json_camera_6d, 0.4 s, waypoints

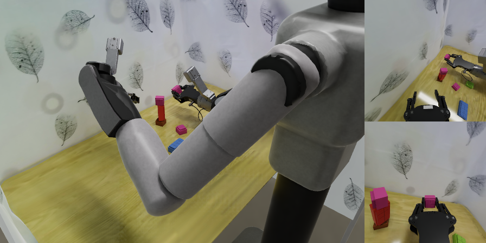R -18 -127 1184, -65 -31 69, 69 -61 38, 31. L -191 -69 968, 5 13 99, 100 3 -5, 58. Camera 632, 0 -84 -54
{"right": {"position": [-0.018, -0.127, 1.184], "rotation": [-0.306, -0.730, -0.611, 0.693, -0.611, 0.383], "gripper": 0.031}, "left": {"position": [-0.191, -0.069, 0.968], "rotation": [0.036, -0.991, 0.128, 0.998, 0.029, -0.052], "gripper": 0.058}}

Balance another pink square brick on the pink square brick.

{"right": {"position": [0.023, -0.126, 1.089], "rotation": [0.122, -0.756, -0.643, 0.714, -0.382, 0.586], "gripper": 0.026}, "left": {"position": [-0.191, -0.069, 0.968], "rotation": [0.036, -0.991, 0.127, 0.998, 0.029, -0.053], "gripper": 0.058}}
